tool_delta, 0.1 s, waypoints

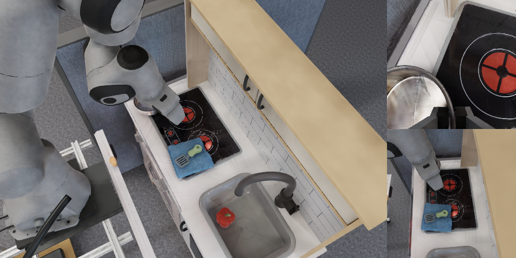R -102 868 579, 14 98 16, 74 0 -67, 6. Camera 893, 0 86 50, 100 0 0

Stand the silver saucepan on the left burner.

R500500498499500500494
